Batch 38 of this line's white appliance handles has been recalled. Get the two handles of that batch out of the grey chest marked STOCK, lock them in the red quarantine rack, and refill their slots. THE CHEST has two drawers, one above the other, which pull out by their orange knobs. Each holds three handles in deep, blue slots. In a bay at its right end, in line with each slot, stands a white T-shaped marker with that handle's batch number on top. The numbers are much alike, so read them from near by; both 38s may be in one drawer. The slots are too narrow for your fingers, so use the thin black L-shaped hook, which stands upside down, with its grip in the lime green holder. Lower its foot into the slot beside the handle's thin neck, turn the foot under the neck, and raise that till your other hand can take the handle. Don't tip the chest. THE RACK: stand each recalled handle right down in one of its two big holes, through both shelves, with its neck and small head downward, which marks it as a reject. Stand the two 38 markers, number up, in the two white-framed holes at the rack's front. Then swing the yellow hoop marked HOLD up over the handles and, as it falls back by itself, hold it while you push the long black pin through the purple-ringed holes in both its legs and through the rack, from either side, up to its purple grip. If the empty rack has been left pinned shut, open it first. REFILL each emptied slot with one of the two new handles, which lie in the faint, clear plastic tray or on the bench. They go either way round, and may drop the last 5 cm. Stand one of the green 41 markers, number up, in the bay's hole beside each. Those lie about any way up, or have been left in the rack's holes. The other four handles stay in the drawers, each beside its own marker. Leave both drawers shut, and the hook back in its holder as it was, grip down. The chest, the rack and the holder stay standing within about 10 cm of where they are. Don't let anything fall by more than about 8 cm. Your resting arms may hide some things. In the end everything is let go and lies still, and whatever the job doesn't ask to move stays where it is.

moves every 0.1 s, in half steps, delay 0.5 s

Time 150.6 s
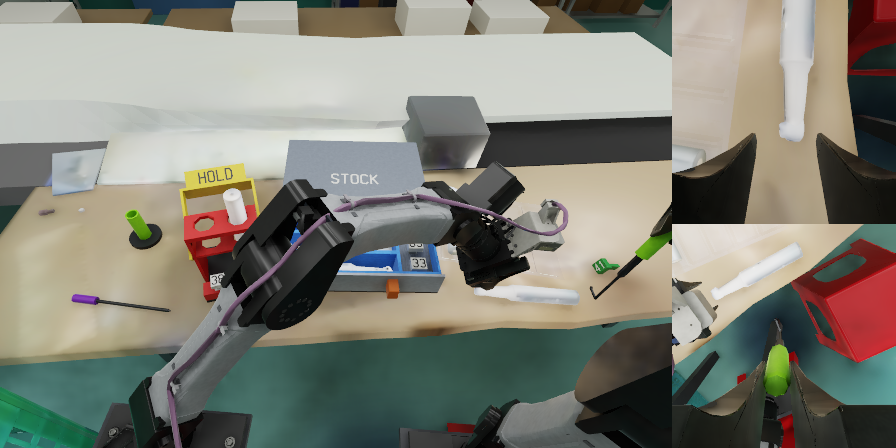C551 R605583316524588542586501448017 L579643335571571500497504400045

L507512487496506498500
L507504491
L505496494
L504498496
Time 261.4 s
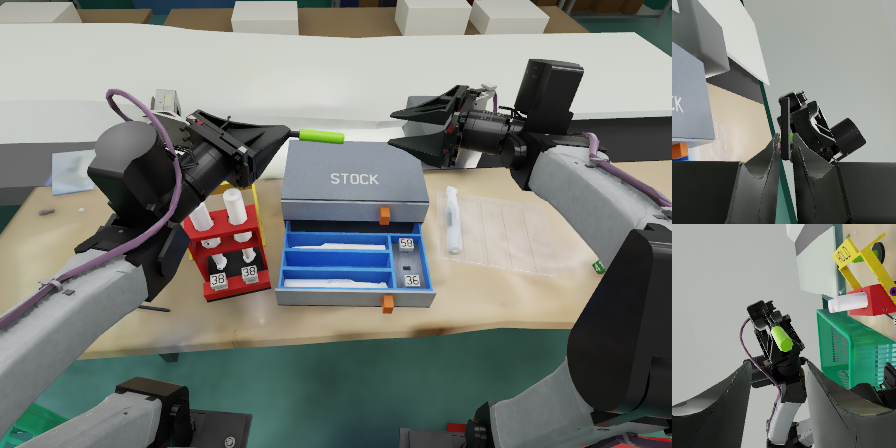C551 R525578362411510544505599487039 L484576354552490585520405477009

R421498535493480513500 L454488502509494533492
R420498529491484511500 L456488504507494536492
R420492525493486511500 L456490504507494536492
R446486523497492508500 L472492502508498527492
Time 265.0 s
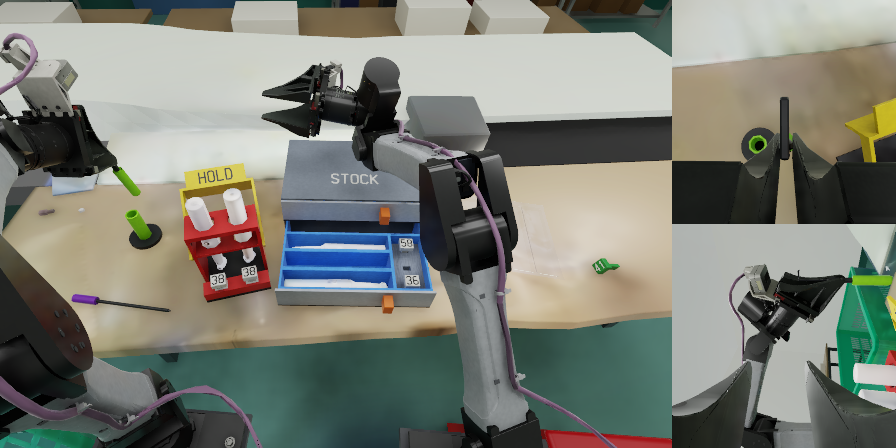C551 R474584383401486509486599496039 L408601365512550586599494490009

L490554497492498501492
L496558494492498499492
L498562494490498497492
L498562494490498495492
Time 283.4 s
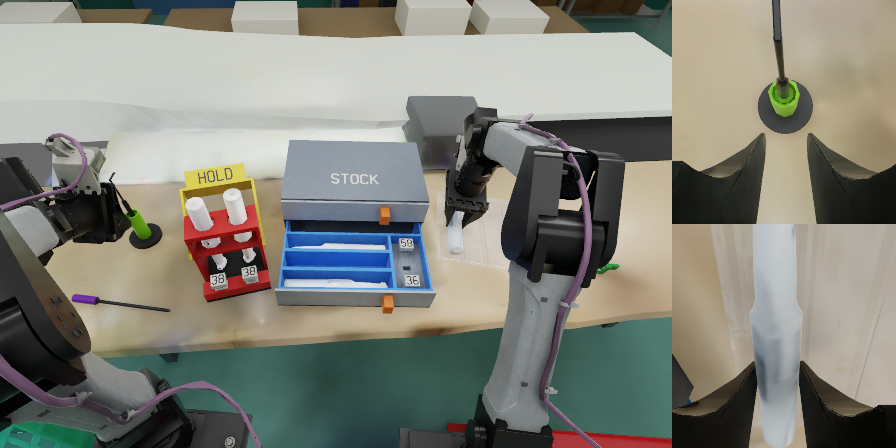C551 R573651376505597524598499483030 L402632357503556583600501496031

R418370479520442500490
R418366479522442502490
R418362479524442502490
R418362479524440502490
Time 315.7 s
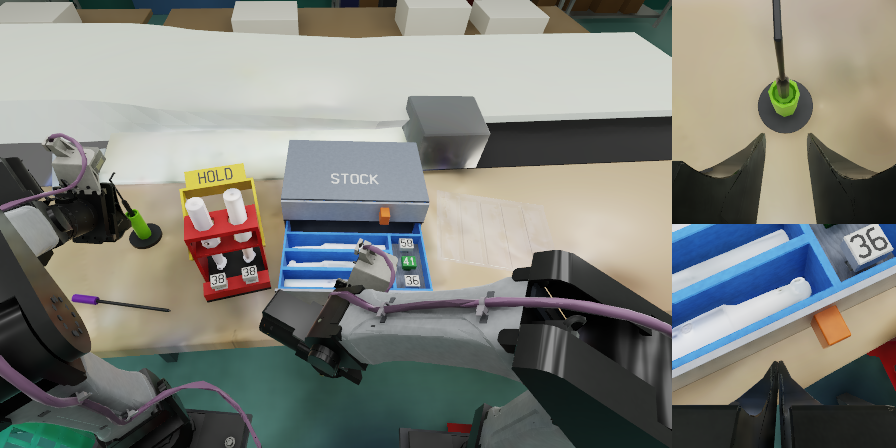C551 R518646323535553577590504457000 L402632357503556583600501496031

R502492570496496494500
R496486577
R495484585
R495484579
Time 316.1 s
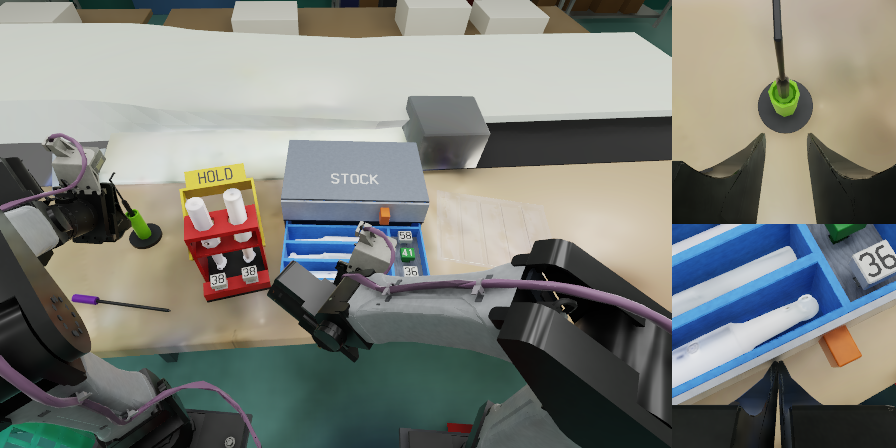C551 R519647333536552577590503456000 L402632357503556583600501496031

R493486579
R493484579
R491484581
R492484573
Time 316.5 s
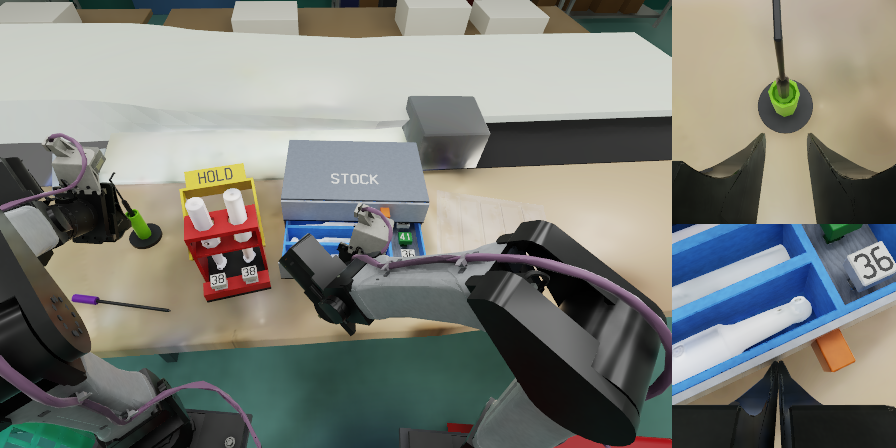C551 R521648341537553577590500457000 L402632357503556583600501496031

R491484565
R491484559502500506500
R490484551502500506500
R490484547503500508500
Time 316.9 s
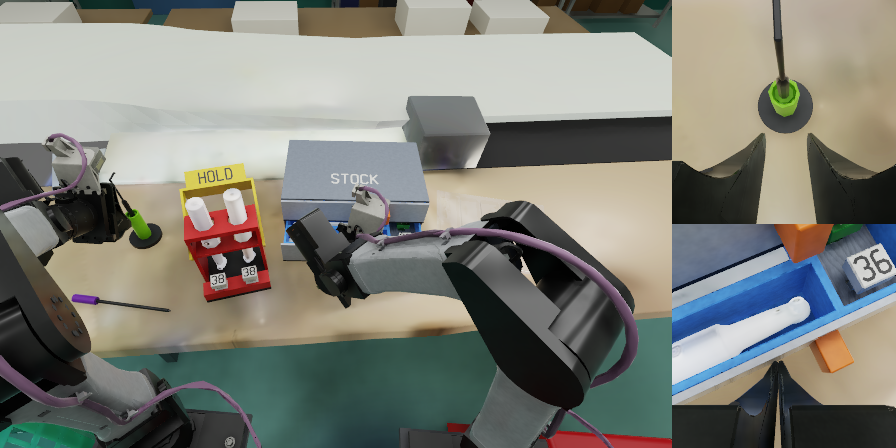C551 R521648352537553576590497457000 L402632357503556583600501496031

R490484545503500510500
R490484543505500510500
R490484543505500510500
R490484543505500510500
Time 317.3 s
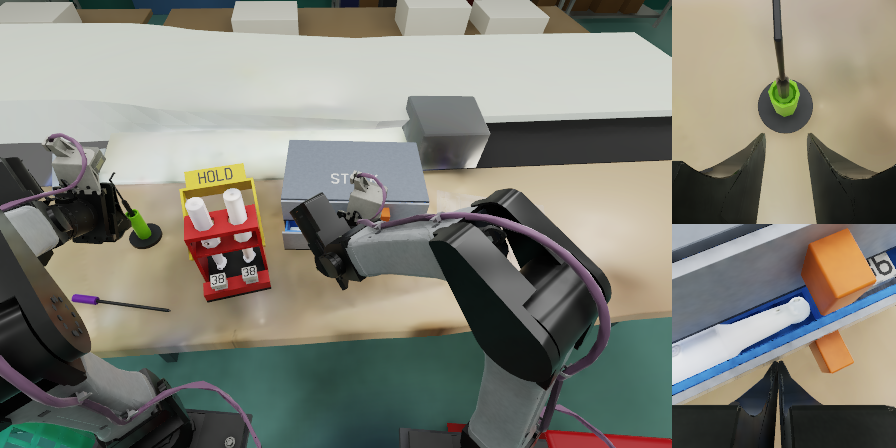C551 R521649359538553576590495458000 L402632357503556583600501496031

R489484541505500510500
R489484537505500510500
R491482533505500510500
R491484531505500512500
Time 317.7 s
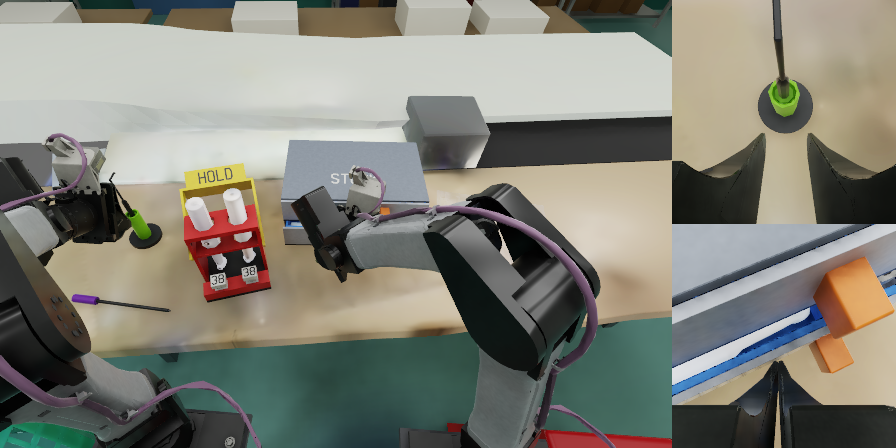C551 R521649361538553576590495458000 L402632357503556583600501496031

R490484529505500512500
R490484529505500512500
R490484529505500510500
R490484525505500510500
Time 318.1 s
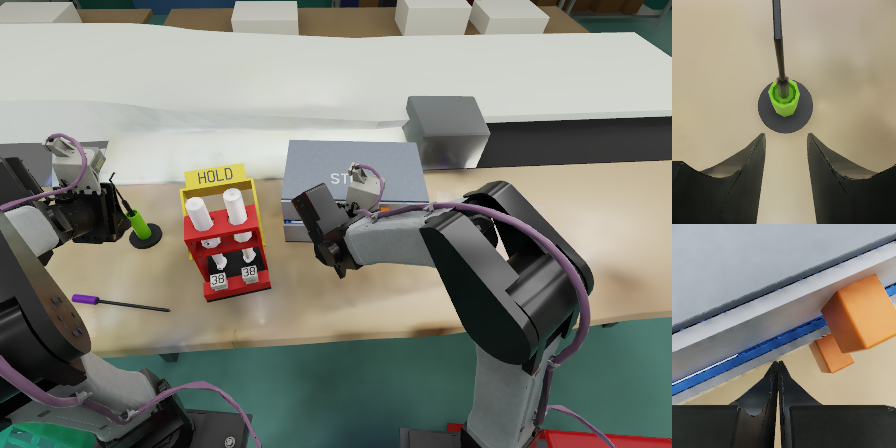C551 R521649363539553576590494458000 L402632357503556583600501496031

R489484517505500508500
R491488509504500504500
R493488509
R493488509
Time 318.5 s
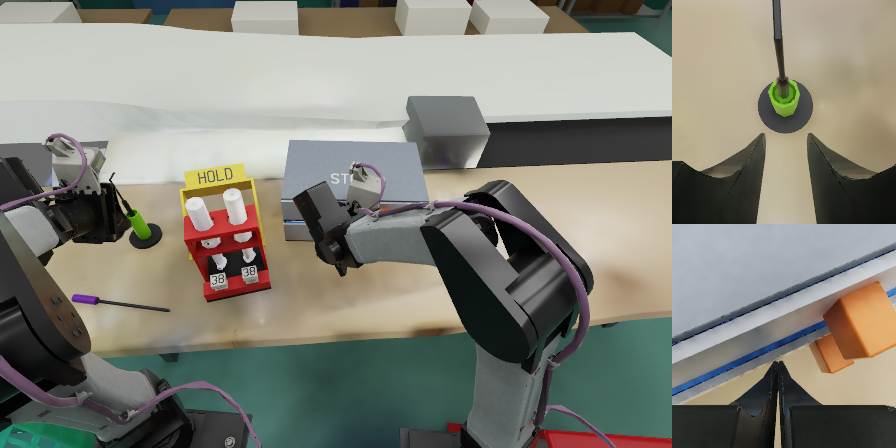C551 R521649364538554575591496458000 L402632357503556583600501496031

R493488509
R493488509
R493488509
R493488507
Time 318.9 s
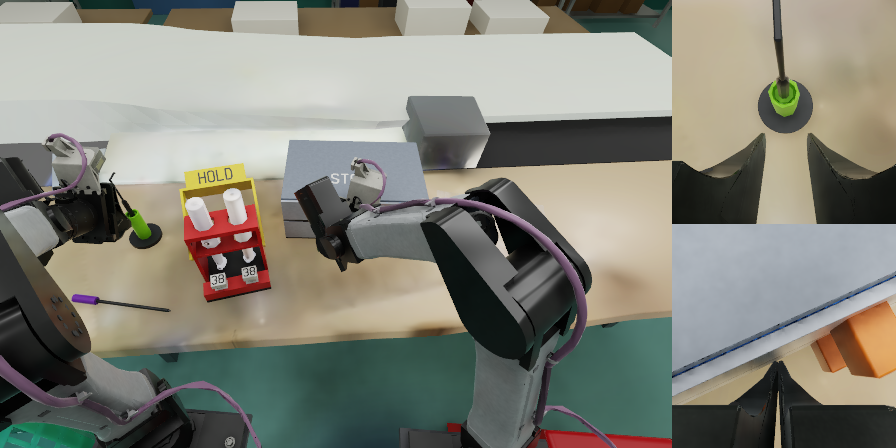C551 R521648366537554576591497458000 L402632357503556583600501496031

R493490507
R493488507
R493490507
R493490507
R496486478 L492506497493492493500
R498482448502498504500 L486510495489486485500
R503482446 L482508498489484487500
R499474438500486504500 L470506499487478483500
R499484434496474498500 L465510493482472477500
R493490444492460497500 L461514491478466474500
R486492457490450495500 L461514489476462472500
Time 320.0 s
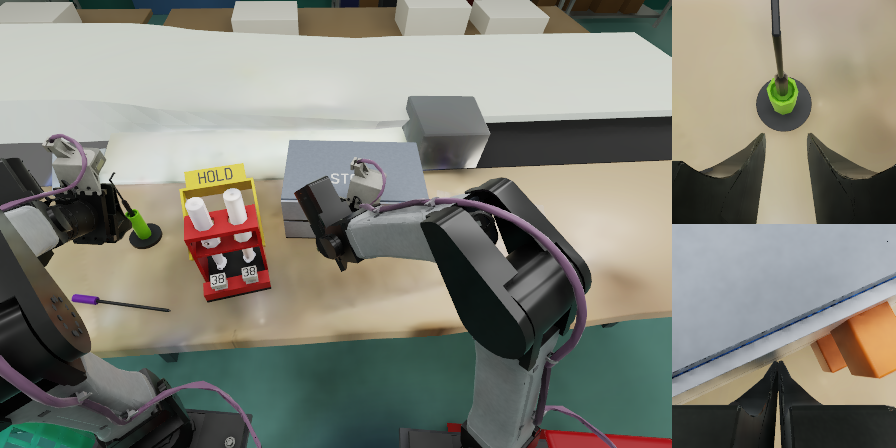C551 R520648365537554576591498458000 L402633356503557582600499497031

R483500463485444491500 L461512489476462472500
R483508463483440489500 L459512487476460474500
R483506465485440491500 L461512485476460476500
R479502466487438493500 L462512483476460476500
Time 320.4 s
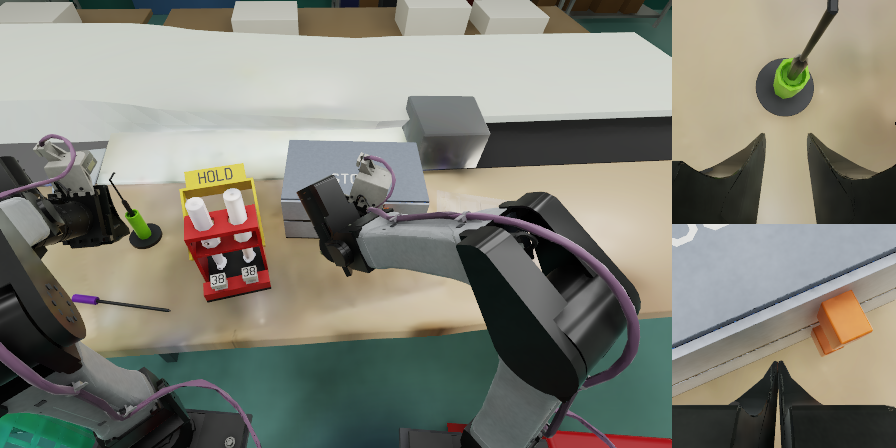C551 R518640362529551581592507462000 L400636354502565576599488507031

R475496466490438495500 L464512483476458476500
R473496464490436495500 L464512483476458476500
R473498462490436497500 L466510481474458476500
R469496462492434497500 L466510479474458478500
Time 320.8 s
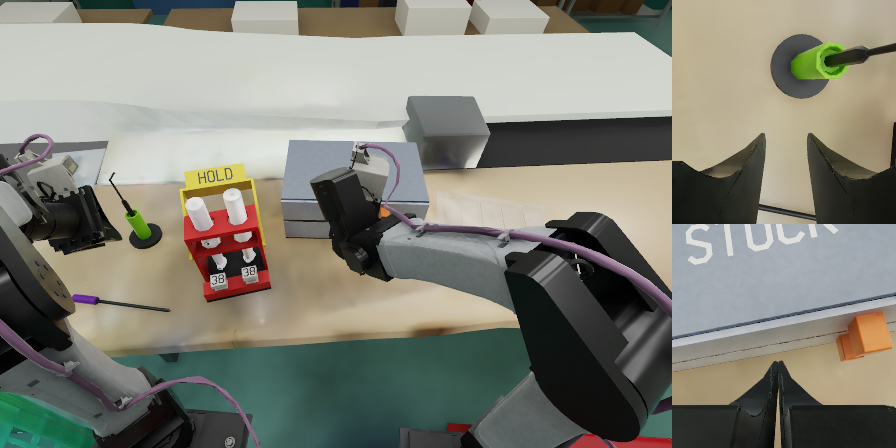C551 R513633362507550586598510486000 L396638351501576565593476527031

R467494463492434499500 L466508479474458480500
R463486463494434500500 L468508477472458480500
R461476465496434502500 L470508474470458482500
R459470465498434504500 L470510474470456482500
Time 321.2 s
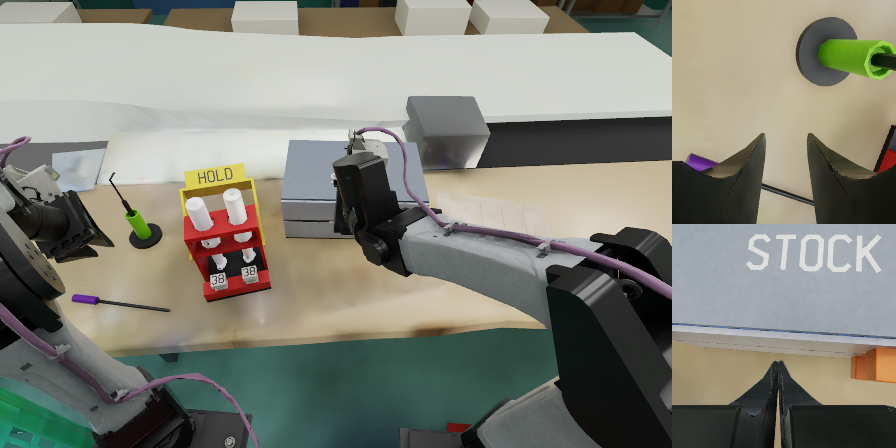C551 R510627362484550585599512512000 L393640346501585553582469548031

R459470465498434504500 L470508472471456484500
R461472463498434504500 L470508472471456484500
R461480463496432504500 L471506470469458485500
R461488463494432504500 L473506468467458485500
